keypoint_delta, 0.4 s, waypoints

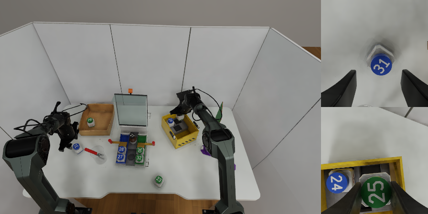R 135 796 643, -13 92 36, 93 -2 37, 33. L -456 823 450, -14 99 2, 15 0 99, 53. Camera 923, 1 76 65, 100 -2 0

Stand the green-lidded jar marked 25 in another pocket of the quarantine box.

R495514501525497516464499492 L500500500501500504499499495
